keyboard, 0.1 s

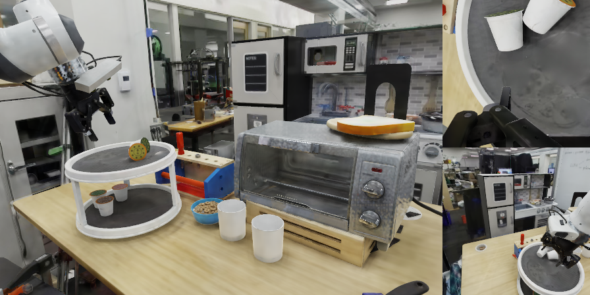R -341 172 817, 20 93 32, -34 37 -86, 78. Camera 433, -2 28 96, 100 5 0

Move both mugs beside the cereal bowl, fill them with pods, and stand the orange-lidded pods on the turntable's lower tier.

> d5 i1 e1 j2 x1
